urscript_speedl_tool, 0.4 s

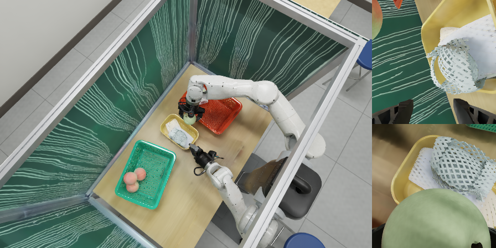R 28 1100 321, -9 92 -37, -99 -3 15, 74. L 31 1135 153, -61 42 67, 10 88 -46, 35. Camera 1296, 0 97 25, 100 -1 0

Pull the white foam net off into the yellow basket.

speedl(in_tool([0.176, 0.072, 0.080, -0.37, 0.15, 1.02]), a=5) # right
rq_move(148) # right
speedl(in_tool([-0.247, 0.080, -0.120, 0.29, 0.13, -0.49]), a=5) # left
rq_move(143) # left
